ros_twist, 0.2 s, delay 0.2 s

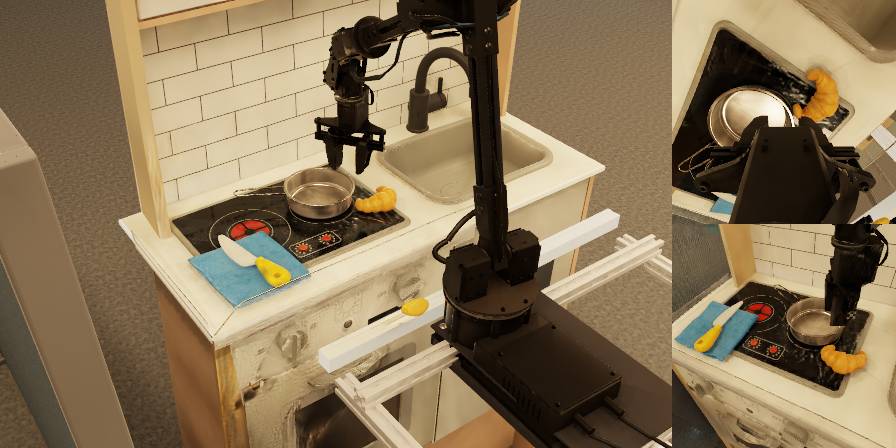R 323 -37 69, -2 0 -100, -82 -57 2, 29. Camera -472 493 641, 69 -44 -58, -54 -84 0

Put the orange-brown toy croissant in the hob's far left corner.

twist: {linear: {x: -0.025, y: -0.014, z: -0.008}, angular: {x: -0.01, y: -0.03, z: -0.19}}
gripper: {position: 0.045}
